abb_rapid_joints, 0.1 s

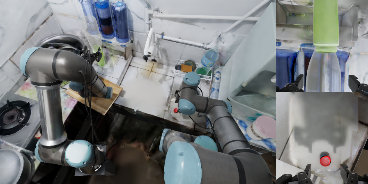R joints 73 -112 148 -126 -90 -110, 285 -240 71, 0 0 -100, -100 -5 0, 61. L joints 79 -51 125 -254 -91 0, 657 297 229, 98 -20 0, 20 98 0, 88. Camera -136 36 986, 51 -3 -86, -4 -100 1
T_ROB_R: MoveAbsJ [72.7,-112.4,148.1,-125.8,-90.0,-110.2], vmax, fine, tool0;
T_ROB_R: g_MoveTo 61.1;
T_ROB_L: MoveAbsJ [79.4,-51.0,124.6,-253.6,-91.5,-0.1], vmax, fine, tool0;
T_ROB_L: g_MoveTo 87.6;

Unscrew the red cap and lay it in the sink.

T_ROB_R: MoveAbsJ [72.7,-114.6,146.7,-122.1,-90.0,-110.2], vmax, fine, tool0;
T_ROB_R: g_MoveTo 61.6;
T_ROB_L: MoveAbsJ [79.6,-54.2,127.3,-253.2,-91.6,-0.1], vmax, fine, tool0;
